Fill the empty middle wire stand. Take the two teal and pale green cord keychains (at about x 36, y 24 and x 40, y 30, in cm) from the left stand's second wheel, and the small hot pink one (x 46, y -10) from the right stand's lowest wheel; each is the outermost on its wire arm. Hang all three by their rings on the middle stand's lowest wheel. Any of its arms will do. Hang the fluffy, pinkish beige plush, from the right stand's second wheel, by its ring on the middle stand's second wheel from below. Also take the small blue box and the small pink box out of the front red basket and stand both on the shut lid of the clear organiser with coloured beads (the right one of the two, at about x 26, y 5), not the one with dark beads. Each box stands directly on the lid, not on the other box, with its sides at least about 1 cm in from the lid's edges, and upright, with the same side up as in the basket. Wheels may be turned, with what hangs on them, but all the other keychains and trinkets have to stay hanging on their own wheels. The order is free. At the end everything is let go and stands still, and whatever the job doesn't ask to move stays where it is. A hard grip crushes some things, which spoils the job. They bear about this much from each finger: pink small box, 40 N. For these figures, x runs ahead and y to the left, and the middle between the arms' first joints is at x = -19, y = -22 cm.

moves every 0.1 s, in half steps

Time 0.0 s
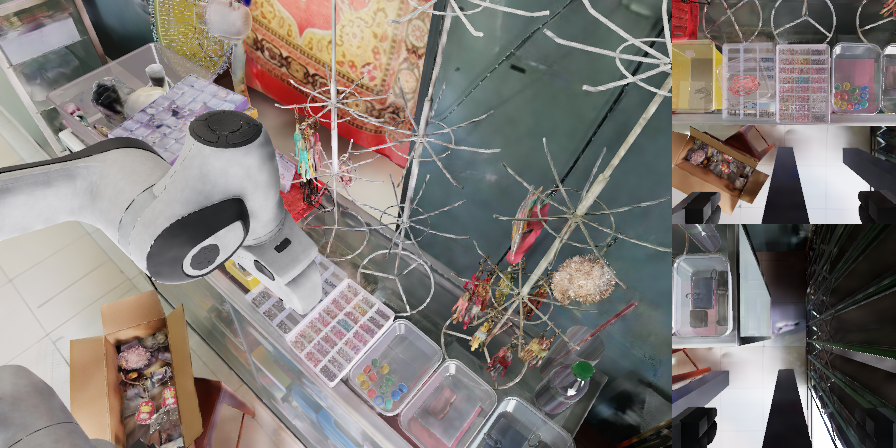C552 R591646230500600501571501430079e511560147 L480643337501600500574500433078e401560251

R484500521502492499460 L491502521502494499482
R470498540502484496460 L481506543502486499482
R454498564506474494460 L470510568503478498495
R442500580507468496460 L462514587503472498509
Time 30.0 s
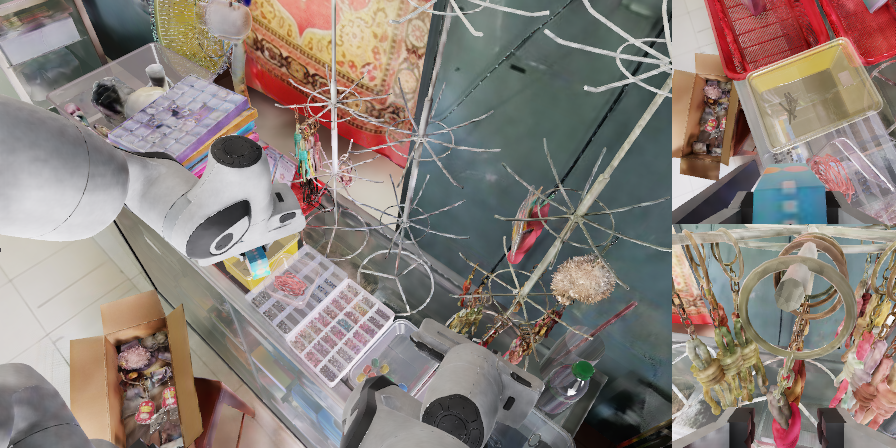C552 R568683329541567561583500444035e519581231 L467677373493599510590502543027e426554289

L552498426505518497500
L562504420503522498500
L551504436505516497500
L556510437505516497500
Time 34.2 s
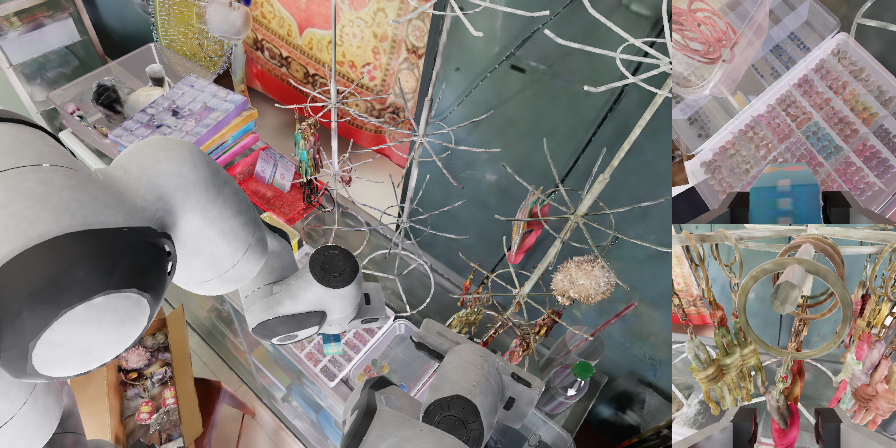C552 R568683328542567561583500444029e519581231 L503702346498599514599501511046e452561298

R500500500500498500494 L498498501500502500517
R500500500500498500494
R498500501500498500494
R498500501500498500494
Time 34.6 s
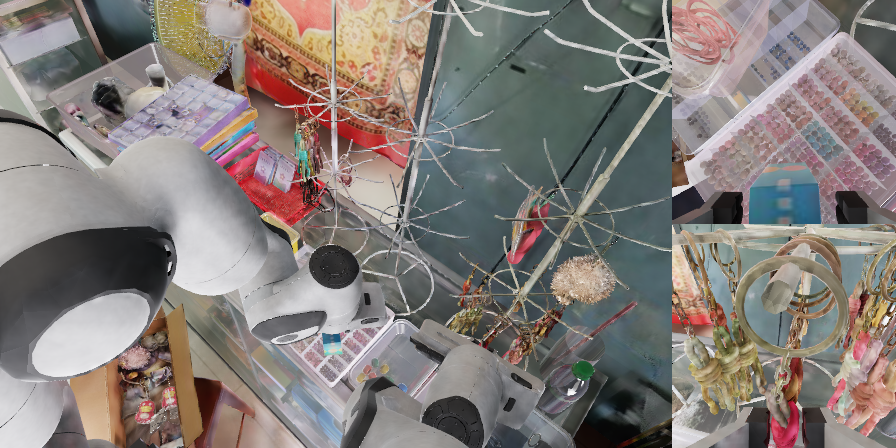C552 R568683328542567562583499444018e519581231 L503702346498599514599501511052e452561298

R498500501500498500494
R500500500500500500495
R500500500499500503495
R499494498499500503507 L498478501
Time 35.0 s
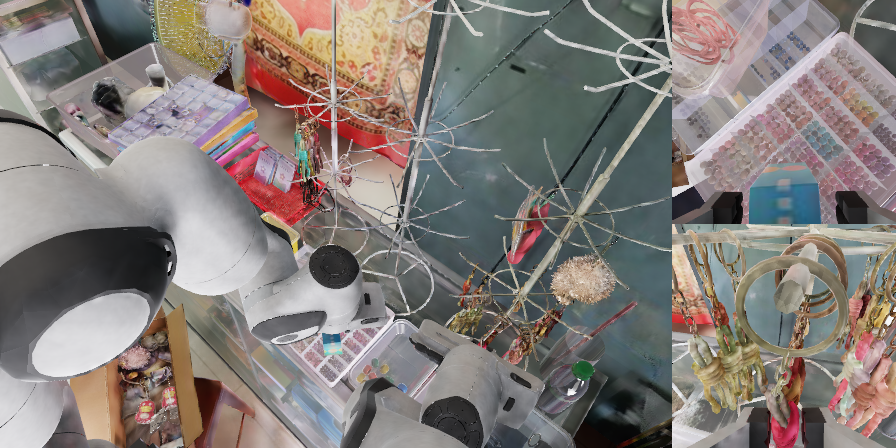C552 R568683328542567562583499445017e519581231 L503702346498599514599501511052e452561298

R497486495 L497456502
R491484489 L474444515502494499500
R487484485 L448438526501486502500
R486488483 L440448523501484502500
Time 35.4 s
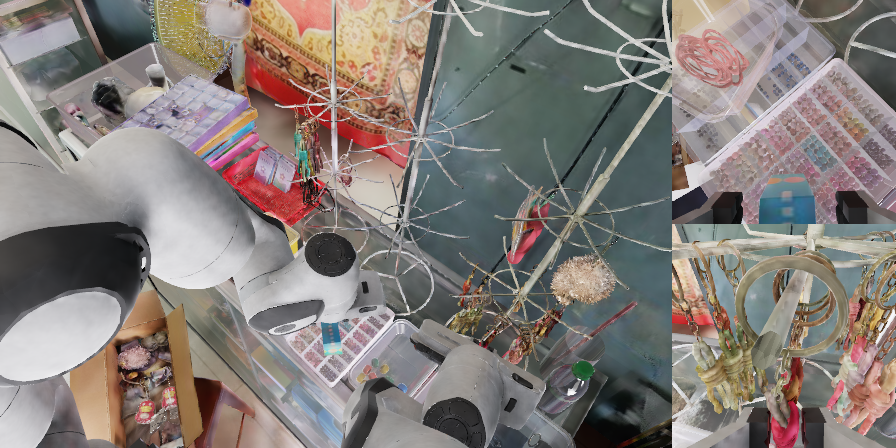C552 R568682328541567562583500445017e519580230 L501697350498599516599500513052e447559297

R483490482 L423458526501480502500
R482492481 L414466527501480502500
R482492481e472492484 L407470531502476503500
R487492485e471494487 L428476519499482503500
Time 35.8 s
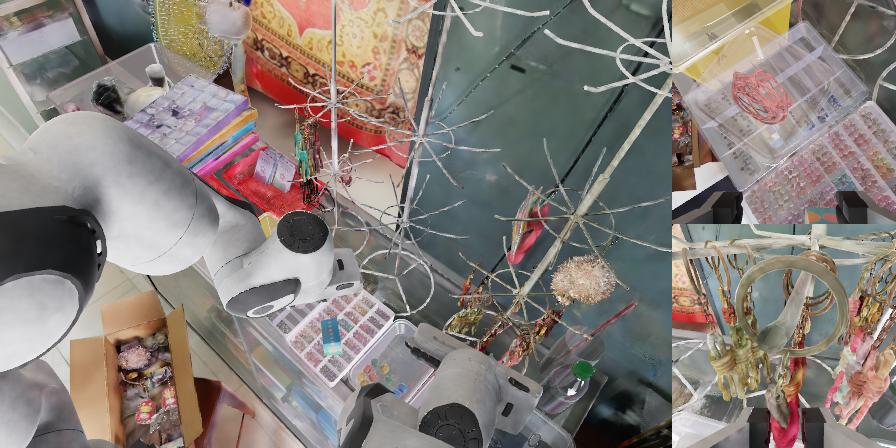C552 R565681326540567562584500446017e518578229 L491692357497598517598499522052e440557295

R487490485 L428476519499480503500
R485490486 L428476519499478503500
R485490486 L418476527502476503500
R489490488 L432480519502480503500
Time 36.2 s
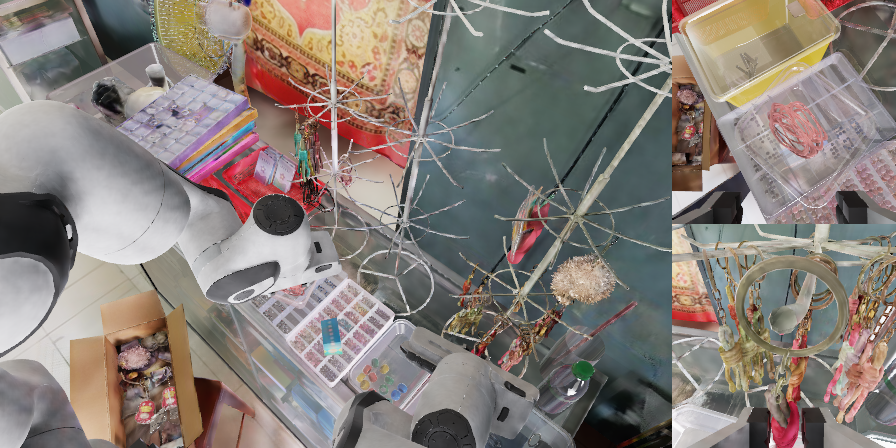C552 R564681324541567562584499446017e516578227 L481690363495598518595500531052e436556294

R488488486 L430478520502478503500
R485486486 L429478521501476502500
R483486482501506502500 L421476527502472503500
R484488484501506502500 L437480518501478502500
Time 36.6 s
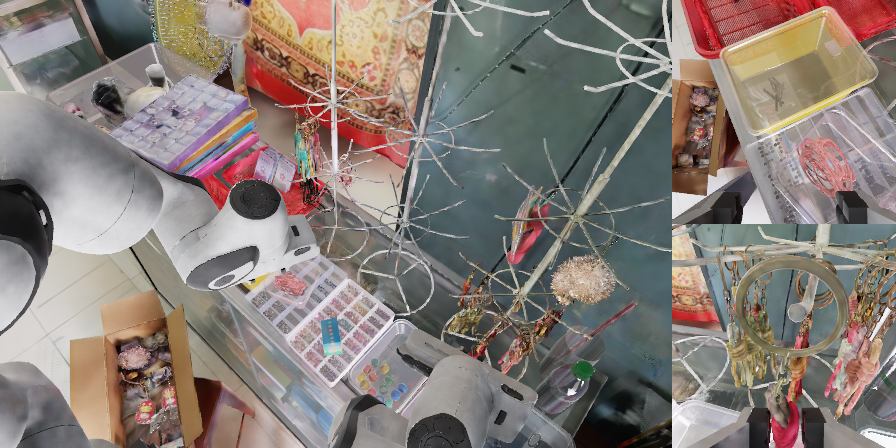C552 R562679323541567562584499446017e514577226 L471687369492598519592500539052e432555294

R472492491499502503500 L437482523502476503500
R459494496498498504500 L438486529502474503500
R450496501498496504500 L431486540503472505500
R459496501498496504500 L446488534503476505500
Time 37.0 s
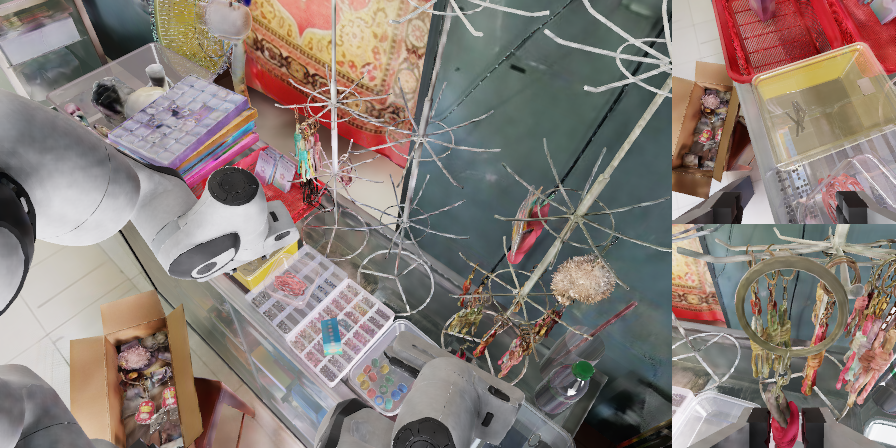C552 R556679323539567563586499448017e512576224 L461685375490597520587499549052e429555294

R446498506496494505500 L447492544506474506500
R434500510494490506500 L449498552507472508500
R418502515492486507500 L445504564508470509500
R434500513492490507500 L457510553505476509500
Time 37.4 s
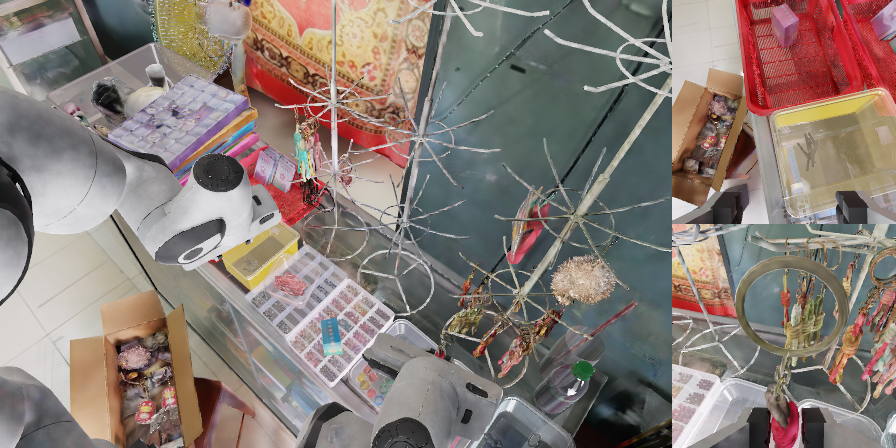C552 R547680323534568564589499454017e509576223 L453683382486596523582498558052e428555296

R433500527492490507500e464506486 L459518561504474511500
R434500541491490505500 L461524569504472511500
R426498557493490504500 L459528581507468512500
R444500551495494503500 L469526566506474510500
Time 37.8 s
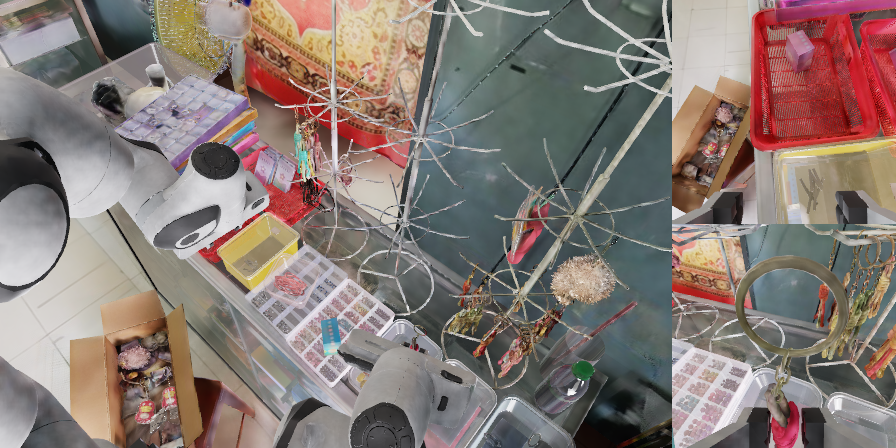C552 R537679327528572564592500460017e505576221 L447685391480595524575499567052e431557301

R452502565497496502500 L467530570507474512500
R462506578 L467532575508472514500
R462506594498500501500 L464534586509470516500
R469506583 L471528570505474513500
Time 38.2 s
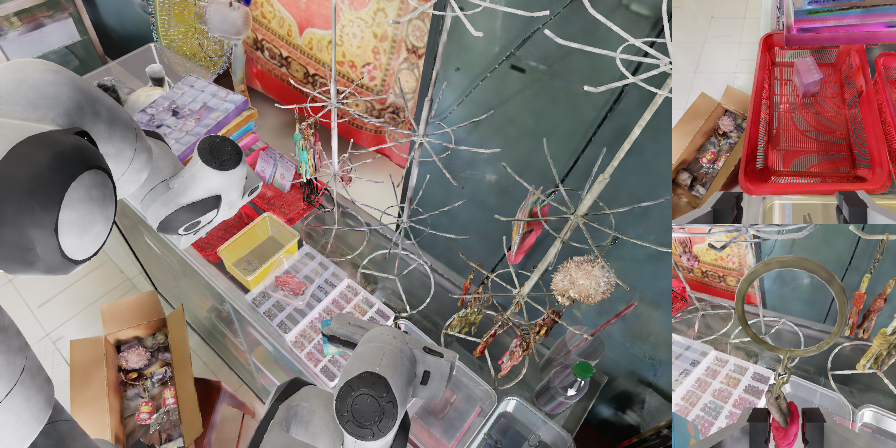C552 R531679335525573563593500463017e501579222 L442687401473593526567499574052e436561308

R470506587 L471530574506474515500
R472506590499502498500 L469532578506472515500
R469502599 L463532588509468516500
R474502582 L472528572507474512500
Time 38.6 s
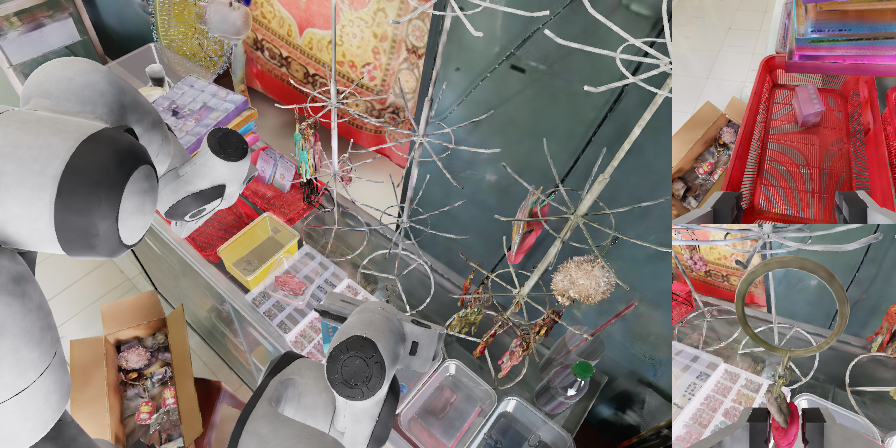C552 R528678343524574563593500464017e498584224 L437690410466590526560500580052e441565315

R479502575 L471532574505472513500
R484506567 L470534575505470513500
R487504565 L467534582505468513500
R488504555 L475530568506474510500
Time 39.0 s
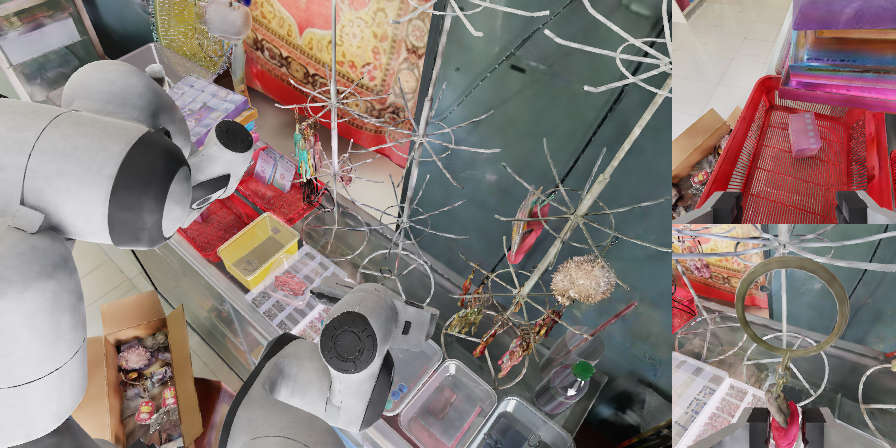C552 R527678352525574563593499464017e495589227 L431693421457587524550501587052e445572323

R491508549 L478538557505478509500
R495512542 L479542544504482507500
R499514538 L482542536503484505500
R498514536 L482538533502484503500
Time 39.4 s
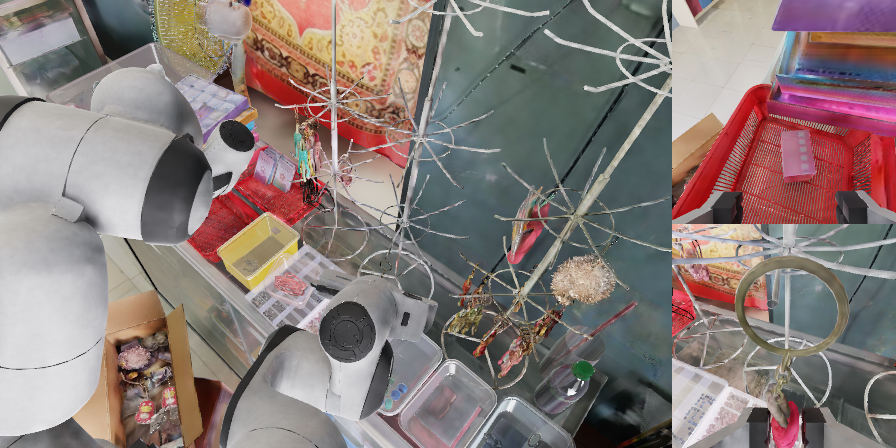C552 R527679355525573563593499464017e495592229 L427697426453585523545501589052e448577329

R495512531 L490530527502486503500
R492510526 L493526520501488502500
R490508522 L496524516501490502500
R489508520 L496524514502492499500
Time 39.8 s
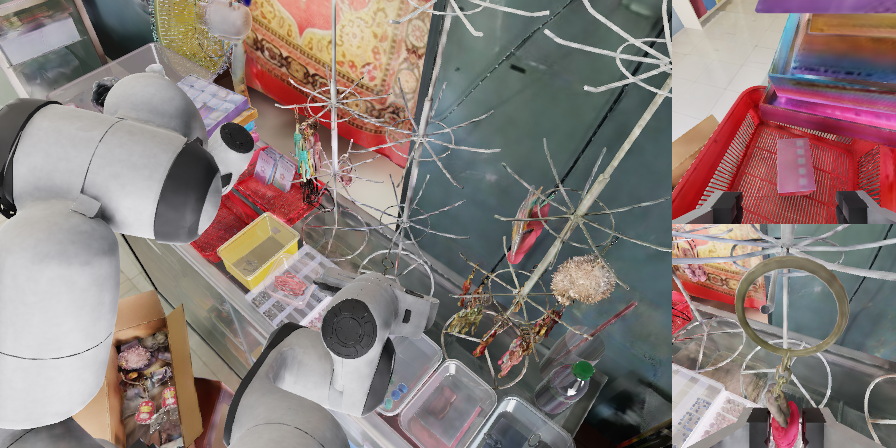C552 R528679356526573563593498464017e495594230 L425700428452585522544501590052e449580331

R488508519 L495524512502492499500
R488508519 L497526511502492499500
R488506516 L498526513502492496500
R494504513 L503522512502492496500
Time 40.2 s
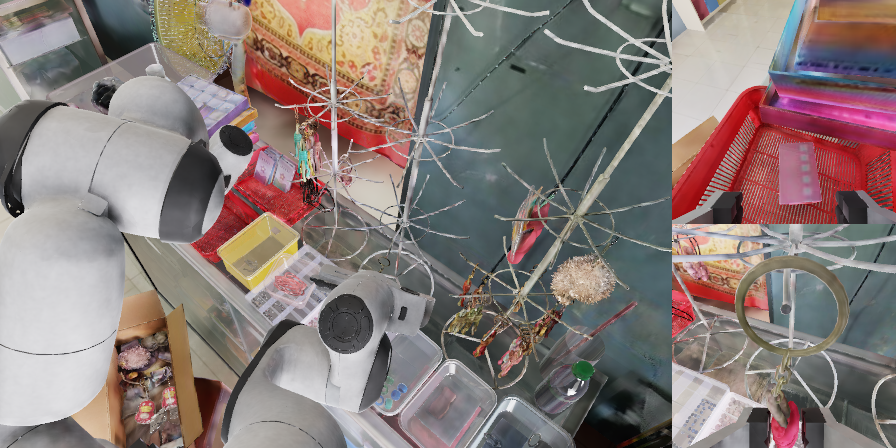C552 R527680358525573563593499463017e495595231 L424702429451584521543502590052e449582333

R500502507 L504518511502494496500
R504498502 L508512509502494496500
R503496498 L509510508502494496500
R501496497 L509510508502494496500
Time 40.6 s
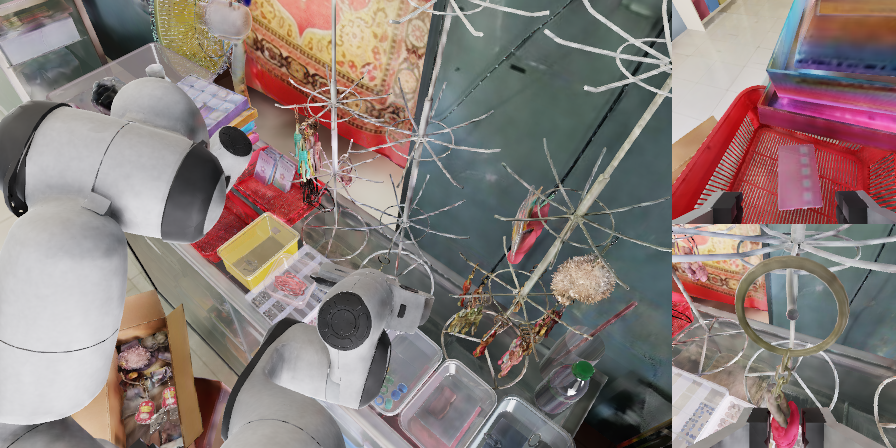C552 R527680359526573563593499463017e494596232 L423703429451584521543502590052e449583333

R500498496 L509510508502494496500
R497498495 L508510507502494496500
R497498495 L507508505
R497498495 L504506502
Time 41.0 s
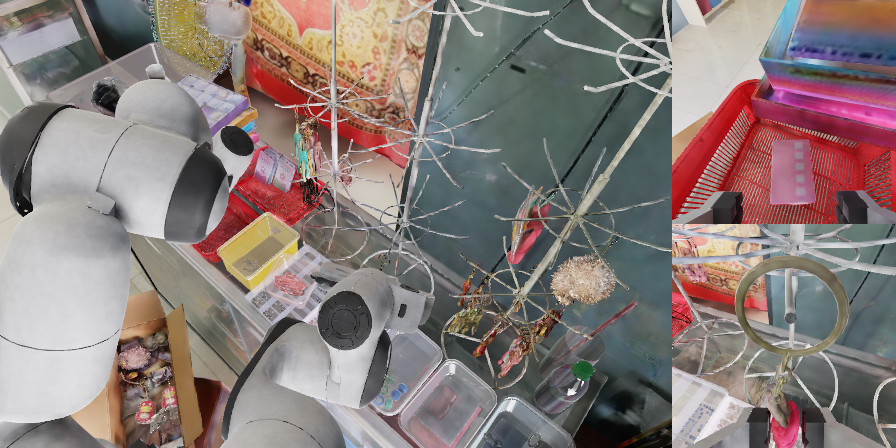C552 R527680359526573563593499463017e494596232 L424704430451585521541501591052e450584334

R497498495
R500498496
R500500496
R501500495
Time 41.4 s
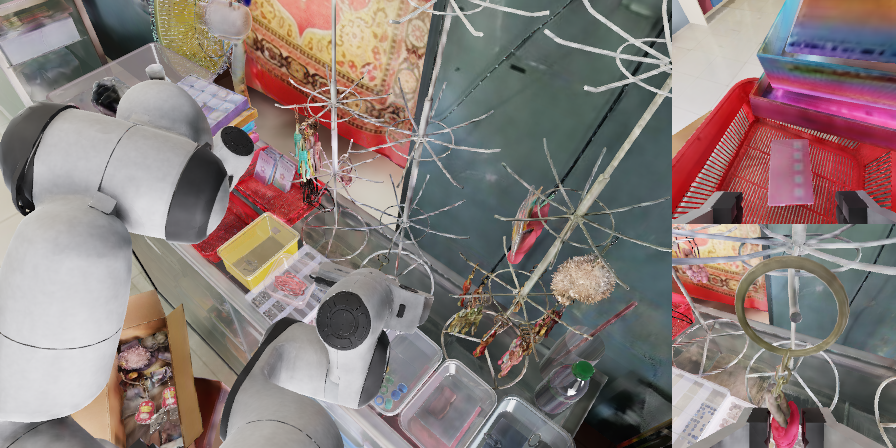C552 R526680359526573563593499463017e494596231 L424705430451585521540500592052e450584335

R501500495
R501500495
R500500496
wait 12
R503504505 L496506500
R506506510 L492514502
R508510514 L487522505
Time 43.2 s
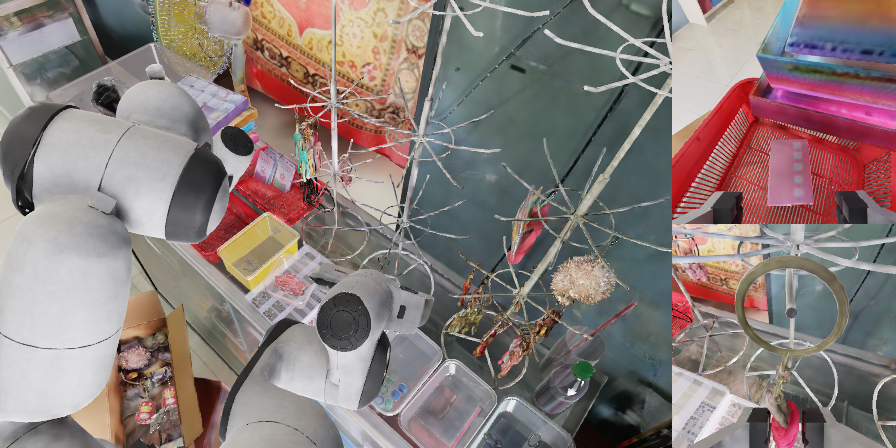C552 R527680359526573563593499463017e494596231 L424705431451585521540500592052e449584335

R509512520 L481530507
R511516523 L480538509
R510518529 L479542512
R509520536 L484534512
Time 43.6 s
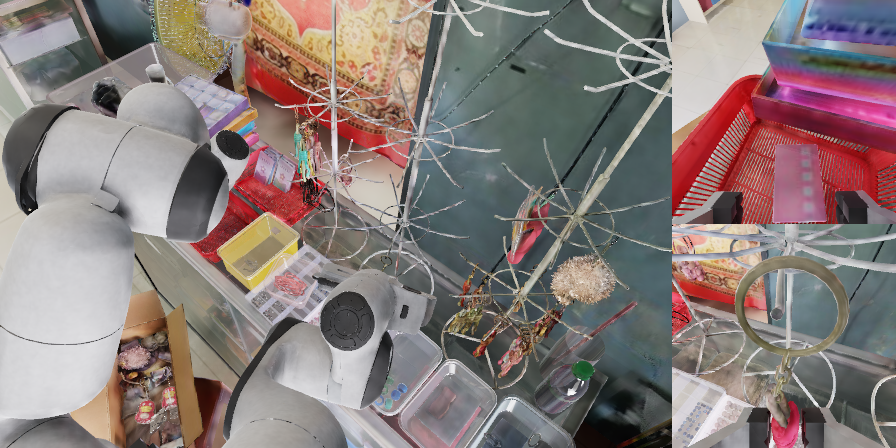C552 R528681359526574563593499462017e495596232 L421708430452585521540500592052e449586336

R510522541 L490526515
R512522544 L495518515
R513522546 L499512514
R510520541 L498512513
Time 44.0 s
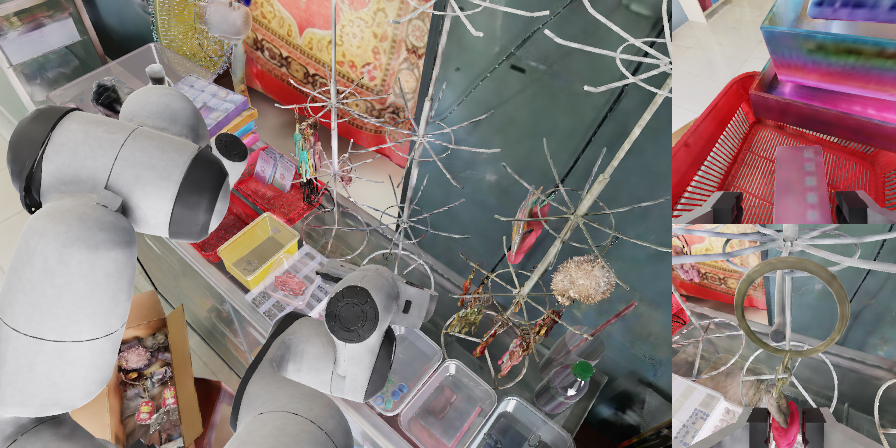C552 R529681361525574562593500462017e496598234 L421709431452585521540500592052e449587337

R508518542 L498512513
R508518542 L497512511
R508516542 L498510508
R509518543 L499506505
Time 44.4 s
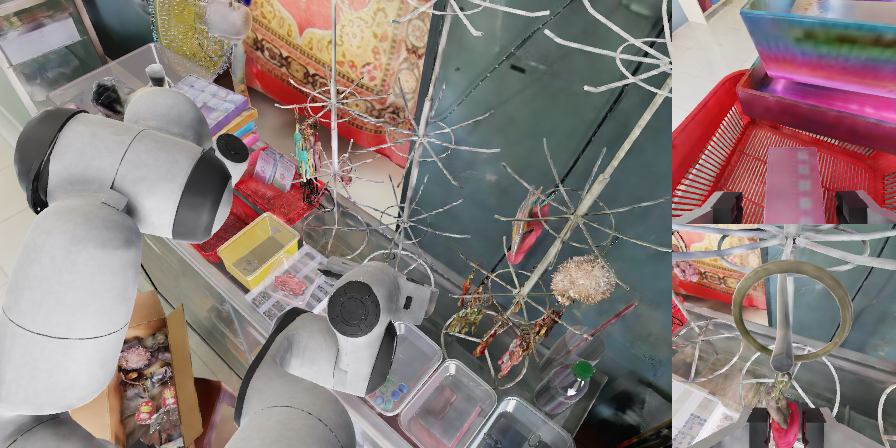C552 R530682363525574562593500463017e496599235 L421711432451585521540500592052e449589338

R511520542
R509518539
R507518533 L500496500
R504518528 L499496498
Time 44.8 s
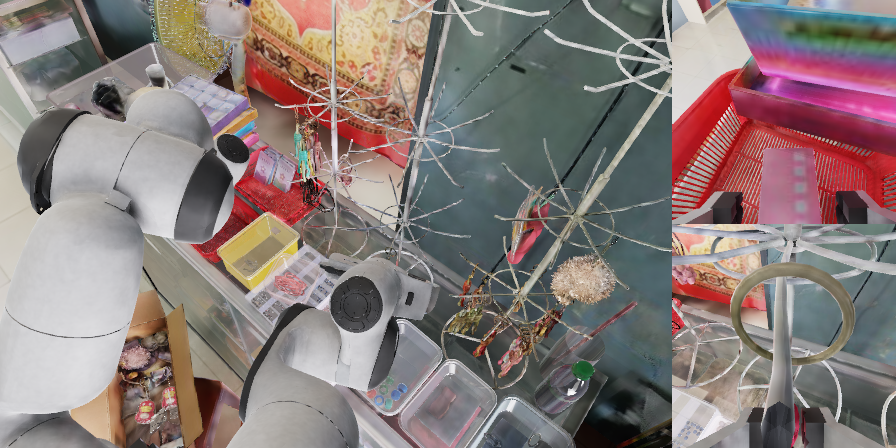C552 R531683366526574563593500463017e497601236 L421711432451585521540500592052e449589338

R502518524 L501496497
R501518522 L500496496
R501516522 L501496497
R502514520 L501496497
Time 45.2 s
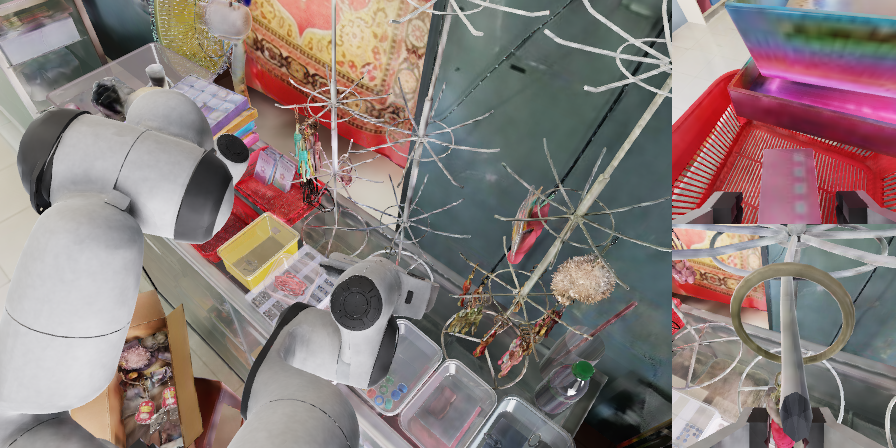C552 R531684367525574563593499463017e497603237 L421711432451585521540500592052e449589338

R502510515 L501496497
R502506511 L501496497
R499500505 L501496497
L501496497
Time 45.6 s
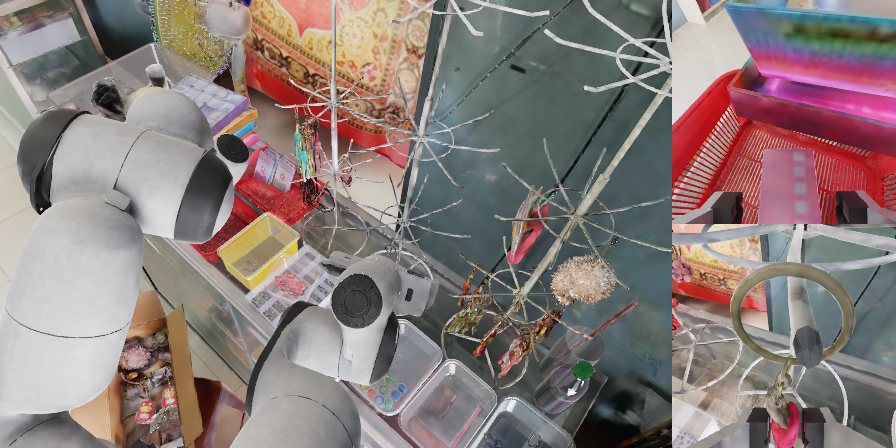C552 R531685369526573563593499463017e498605239 L421711432451585521540500591052e449589338

R498496497 L501496497
R500496496 L501496497
R501498495 L500498496
R501498495 L500498496
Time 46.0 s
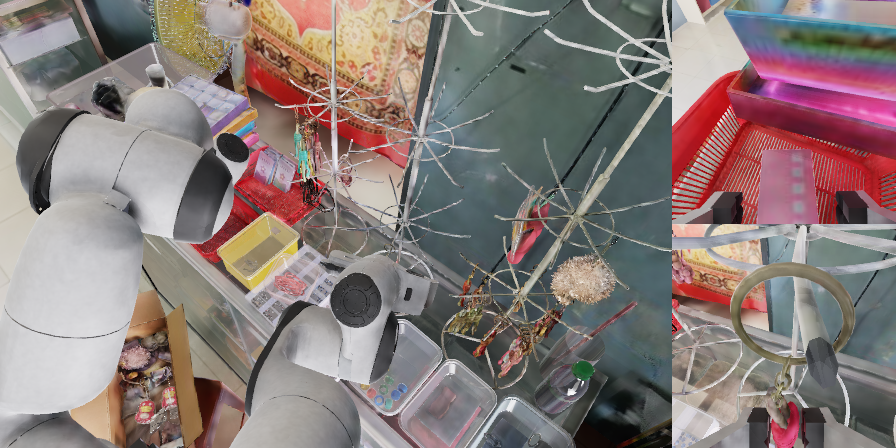C552 R531685369526573563593499463017e498605239 L421711433451585521540500591052e449589338

R501498495 L500500496
R501498495 L500500496
R501498495 L499500494
R501498495 L500500496
R501498495 L500500496
R501498495
R500498496
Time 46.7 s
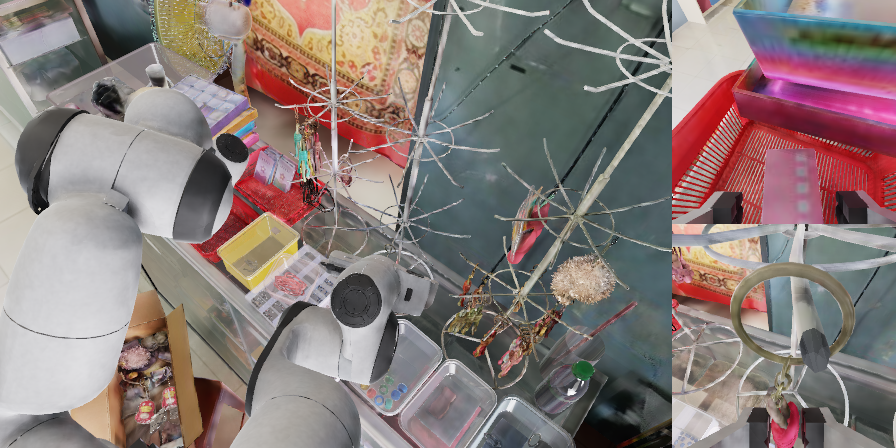C552 R531685369526573563593499463017e498605239 L421711432452585521540500592052e449589338

R500496496
R498496497
R498496497
R498498497
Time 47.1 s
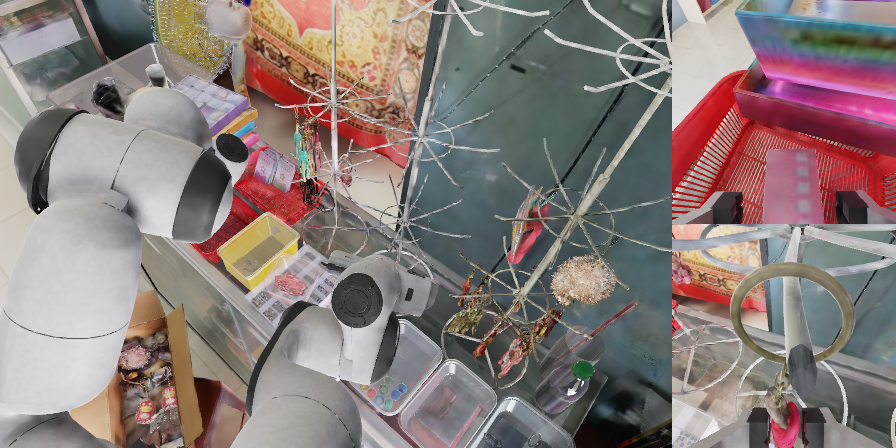C552 R531685369526573563593499463017e498605238 L421711432452585521540500592052e449589338

hold
hold
hold
hold
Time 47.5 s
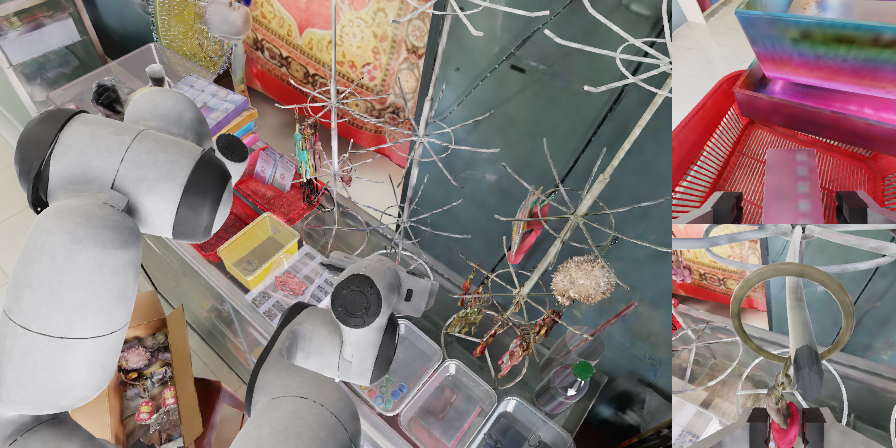C552 R531685368526573563593499463017e498604238 L421711432452585521540500592052e449589338

hold
hold
hold
R501500502501500502518 L500500500500500500495
R501500502501500502518 L500500500500500500495
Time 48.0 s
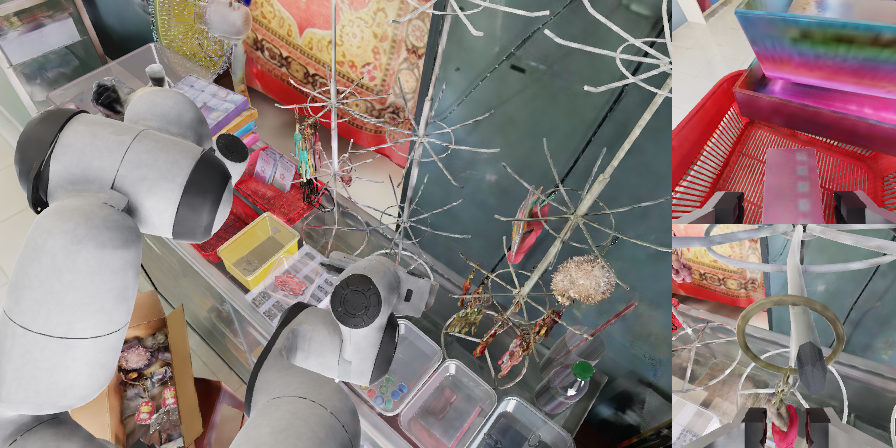C552 R531685368526573563593499463029e498604238 L421711432452585521540500592047e449589338

R501500502501500502513 L500500500500500500495
L500500500500500500495
L500500500500500500495
L500500500500500500495
